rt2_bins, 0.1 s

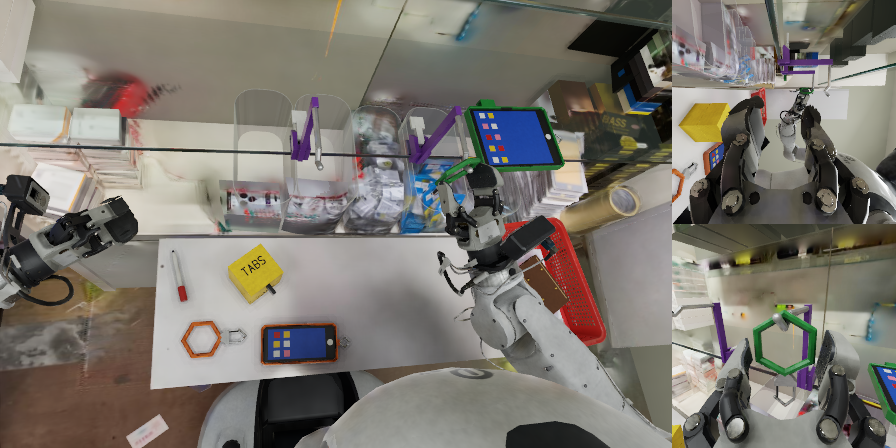R 410 -135 350, 81 41 42, 45 -89 0, 72. L 383 364 242, 57 -82 0, 0 0 100, 37. Camera 139 197 855, 34 -23 -91, -7 -97 22

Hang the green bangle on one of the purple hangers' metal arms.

0 122 125 126 129 126 128 67 128 128 128 128 128 128 176
